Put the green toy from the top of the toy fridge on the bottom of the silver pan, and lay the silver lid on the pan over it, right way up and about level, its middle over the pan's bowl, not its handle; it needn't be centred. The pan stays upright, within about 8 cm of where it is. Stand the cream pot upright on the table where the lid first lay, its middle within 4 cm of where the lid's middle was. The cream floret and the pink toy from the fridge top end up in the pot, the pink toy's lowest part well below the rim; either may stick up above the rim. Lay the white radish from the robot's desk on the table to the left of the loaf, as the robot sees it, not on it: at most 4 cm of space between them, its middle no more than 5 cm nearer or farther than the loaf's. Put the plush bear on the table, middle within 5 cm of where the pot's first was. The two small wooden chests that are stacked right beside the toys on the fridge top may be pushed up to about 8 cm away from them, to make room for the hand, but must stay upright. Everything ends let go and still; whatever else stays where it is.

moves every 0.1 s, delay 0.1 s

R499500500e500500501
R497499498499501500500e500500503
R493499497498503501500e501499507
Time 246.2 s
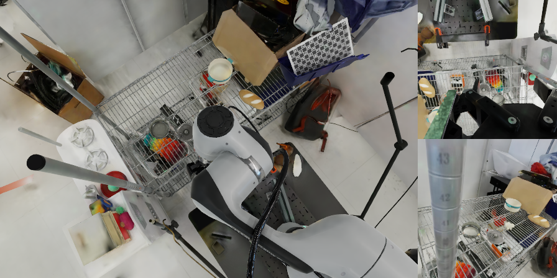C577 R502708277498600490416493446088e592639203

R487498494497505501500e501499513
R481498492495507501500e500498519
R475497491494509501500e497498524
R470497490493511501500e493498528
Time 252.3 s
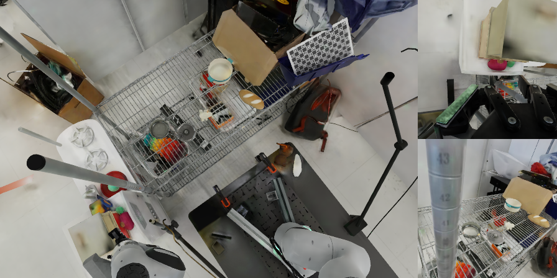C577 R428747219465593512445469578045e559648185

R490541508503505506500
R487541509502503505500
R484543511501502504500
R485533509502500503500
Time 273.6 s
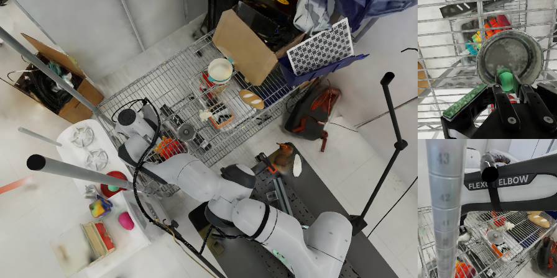C577 R425825325497600500554502416024e519728255

R501499506503502499490
R500499505502502499490
R500500504
Re500501501
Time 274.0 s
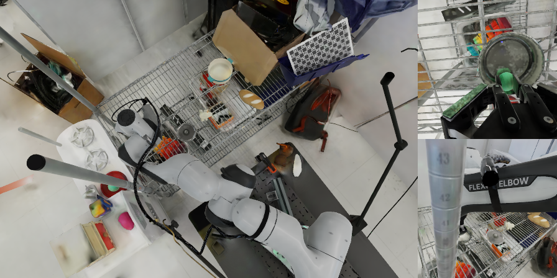C577 R425824327498600502552503415024e519728255

Re500499500
Re499496499
R499499498e498495498
R499499497e497494497
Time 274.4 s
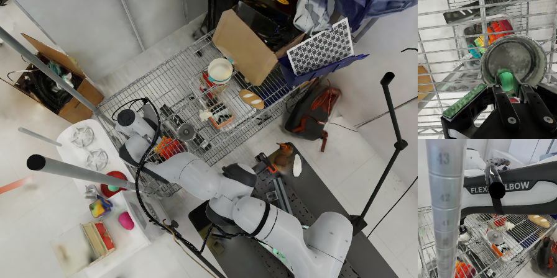C577 R425825328498600503552503415024e520730256

R499499497e497493496
R500500498e497493496
Re497493496
Re497493496
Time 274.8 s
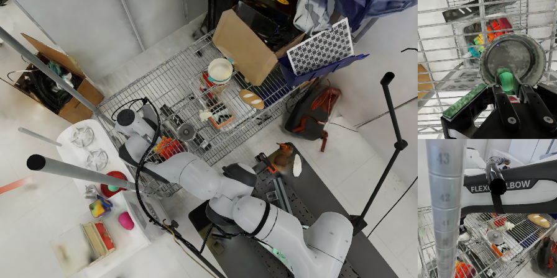C577 R425824327498600502552503415024e520730256

Re497493496
R506500502e494478494
R509499503501501501490e493470493
R512499505e492464492
R513496503
R513496500
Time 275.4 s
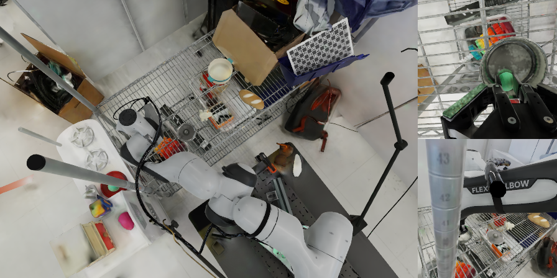C577 R426825329497600503550504414024e519727256

R512498500
R512499500
R512500500
R510500499
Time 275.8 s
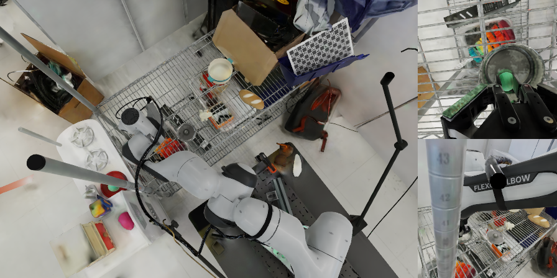C577 R429825330498600503550504414024e519723255

R508500498
R506500497
R505500497499499501514
R504500497499499502511
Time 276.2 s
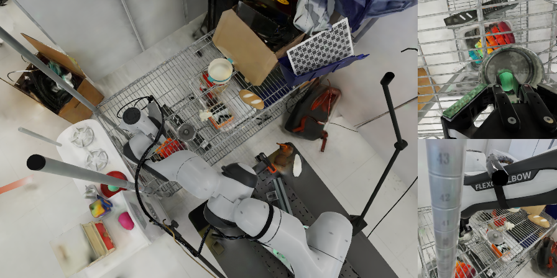C577 R430825330498600503550504414024e519721255

R504500497499499502511
R505500497
R507501497
R508503499
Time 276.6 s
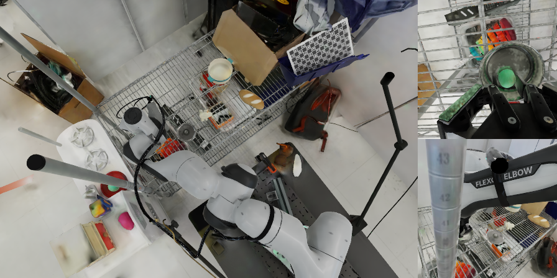C577 R429824330495600503551505414036e518719254

R508505500
R505505501
R502503501
hold
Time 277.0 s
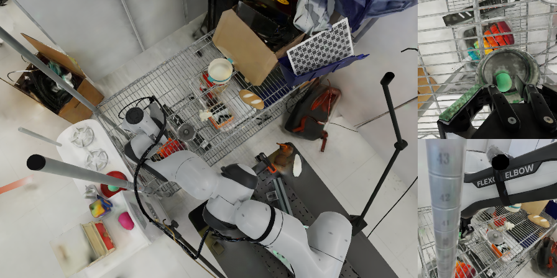C577 R431825329496600502551504414036e518717254

R498500500
R498500500
R498500501
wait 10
R500489500
R500476500
R512461501
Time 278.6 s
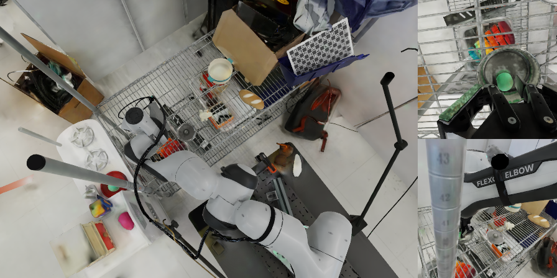C577 R430824330496600503551505414036e518716254

R525450501
R552461500
R573476499
R588491496498500498505
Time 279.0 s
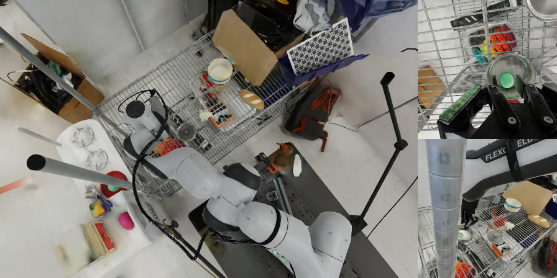C577 R435814335495600505550506414036e519707253

R595500493498499498505
R589501489498499499505
R580499486
R563495484
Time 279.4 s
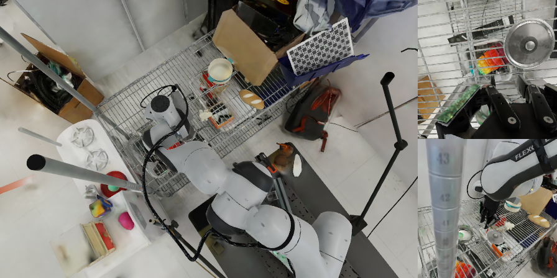C577 R459815339497600505550506413041e523692253

R549493483
R530492481498498501500
R517493481
R508494482
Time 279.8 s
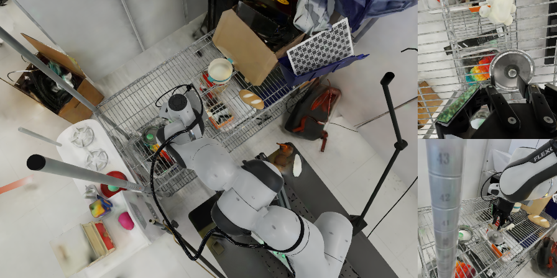C577 R473815339498600504549505413041e526685253

R504495484
R503496485
R504497485
R505499488
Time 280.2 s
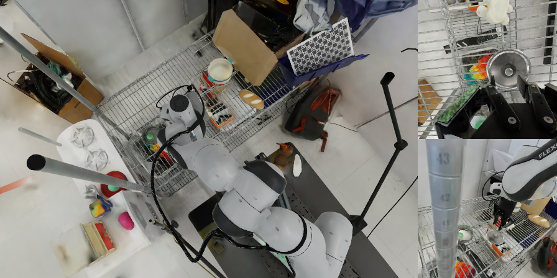C577 R473814338497600504550505414041e527683252

R505501493
R504502497
R502502500
R500502502
